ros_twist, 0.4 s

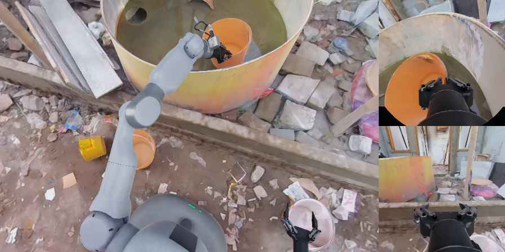R 419 -338 515, 93 25 -29, 26 -97 0, 97. L 881 245 571, 69 -36 -63, -65 -70 -31, 10. Camera 188 41 1411, 30 19 -94, 55 -84 0

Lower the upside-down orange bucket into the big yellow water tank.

right_twist: {linear: {x: 0.000, y: 0.000, z: 0.000}, angular: {x: 0.00, y: 0.00, z: 0.00}}
right_gripper: {position: 0.097}
left_twist: {linear: {x: 0.000, y: -0.001, z: -0.001}, angular: {x: 0.00, y: 0.01, z: 0.00}}
left_gripper: {position: 0.000}
